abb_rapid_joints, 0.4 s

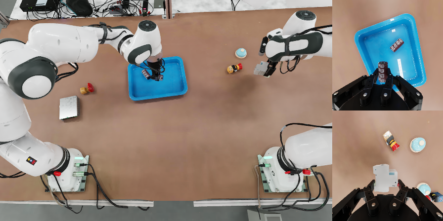R joints 5 2 -5 -143 0 145 -68, 467 -516 106, 0 0 -100, 94 -34 0, 77. L joints -31 28 -17 -107 8 133 -130, 443 71 103, -2 -2 -100, 98 -19 -2, 32. Camera -144 -28 1029, 38 5 -92, 0 -100 -6
T_ROB_R: MoveAbsJ [5.3,1.8,-4.5,-143.3,-0.2,144.9,-68.4], vmax, fine, tool0;
T_ROB_R: g_MoveTo 77.1;
T_ROB_L: MoveAbsJ [-30.9,28.3,-16.7,-106.8,8.4,133.4,-129.7], vmax, fine, tool0;
T_ROB_L: g_MoveTo 32.0;

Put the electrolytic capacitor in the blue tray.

T_ROB_R: g_MoveTo 36.8;
T_ROB_L: MoveAbsJ [-33.7,35.5,-13.5,-103.7,11.8,138.0,-133.5], vmax, fine, tool0;
T_ROB_L: g_MoveTo 0.0;
